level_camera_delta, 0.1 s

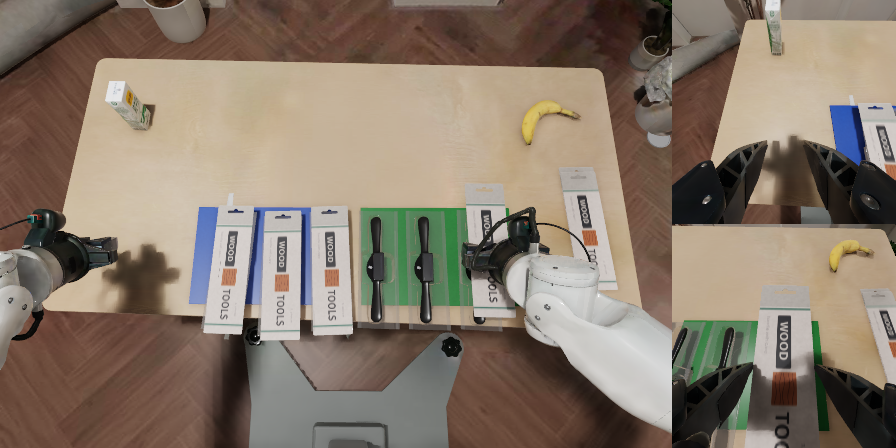R 273 761 183, 0 87 49, 100 1 -1, 73. L -427 714 187, 1 86 50, 100 0 -1, 42. Camera 854, -1 96 29, 100 1 0

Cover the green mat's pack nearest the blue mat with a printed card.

R467499494500499501493 L500500500500500500501
